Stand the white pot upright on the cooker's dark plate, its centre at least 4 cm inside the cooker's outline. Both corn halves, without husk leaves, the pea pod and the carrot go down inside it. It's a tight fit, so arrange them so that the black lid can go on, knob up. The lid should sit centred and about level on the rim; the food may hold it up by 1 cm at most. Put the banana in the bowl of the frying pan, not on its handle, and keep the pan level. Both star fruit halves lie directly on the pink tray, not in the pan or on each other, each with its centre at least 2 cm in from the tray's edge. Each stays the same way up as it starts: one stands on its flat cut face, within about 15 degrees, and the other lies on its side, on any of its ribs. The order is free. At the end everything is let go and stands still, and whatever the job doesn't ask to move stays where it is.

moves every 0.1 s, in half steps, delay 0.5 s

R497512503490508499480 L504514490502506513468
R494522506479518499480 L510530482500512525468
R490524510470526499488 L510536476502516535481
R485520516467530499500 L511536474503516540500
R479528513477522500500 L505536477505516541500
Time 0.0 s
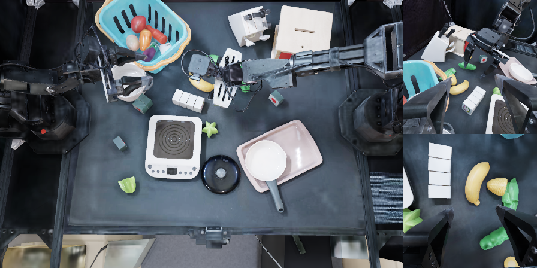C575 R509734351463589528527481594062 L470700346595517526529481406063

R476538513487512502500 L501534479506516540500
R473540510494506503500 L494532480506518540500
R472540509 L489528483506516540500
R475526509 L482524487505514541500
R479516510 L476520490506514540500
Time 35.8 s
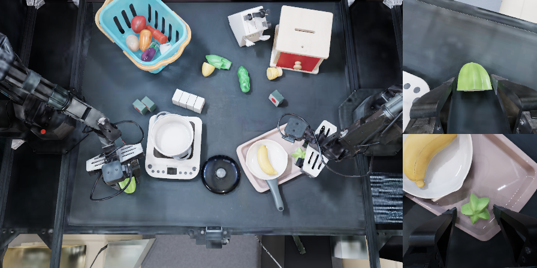C575 R571747301475596508548505588053 L450749278521577440406499466044

R518464510504500493500 L503496497
R503448523503506494500 L501496499
R490448535503514494500 L501496499
R475466554501522493500 L507472501
R467478563500524492500 L514446506
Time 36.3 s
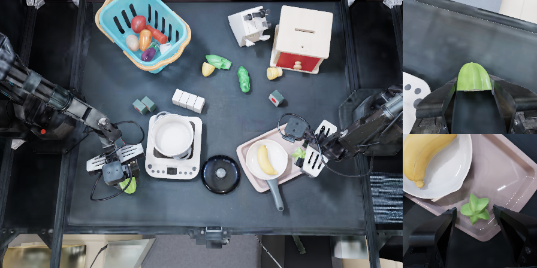C575 R571747301475596508548505588053 L451749278521577439406499466040

R461486565499524493500 L521422507
R462490567499526493500 L520414508
R462490564499524493500 L538426504501502493490
R461492563497524492500 L557436502501500493490
R461492563497524492500 L574452502503496494490
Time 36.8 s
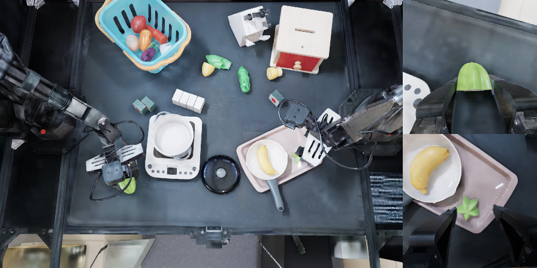C575 R567735309477597510555504583053 L451746278520577439406497466040

R460492564497524492500 L582462502503494494490
R461492563497524492500 L586470501501494493490
R461490563497524492500 L591474502500492494490
R461490563497524492500 L589476506500492494490
R458490563496524493500 L589478512500492494490
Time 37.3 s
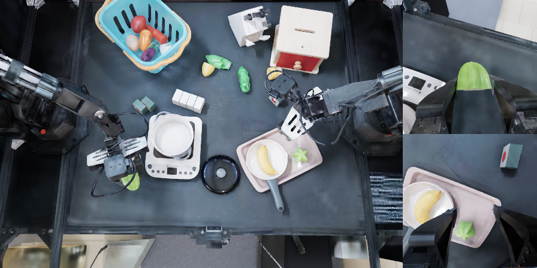C575 R559731321480597512568505573053 L457733278521577440406499466040

R458490563496524493500 L589478515500494494490
R458490563496524493500 L589480520500494494490
R460490561497524492500 L588482522500494494490
R460490561496522493500 L588484525501492493490
R460490561496524493500 L588484528501490493490
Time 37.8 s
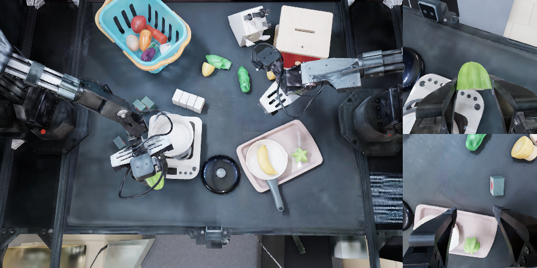C575 R548726337486598512582505558053 L475729279525577442408502462040

R458490563496524493500 L588484530501490493490
R458490563496524493500 L587484532501490493490
R458490563496526496500 L587484532501490493490
R458488563496526496500 L585484533501490493490
R458488563497526494500 L587482535500490492490
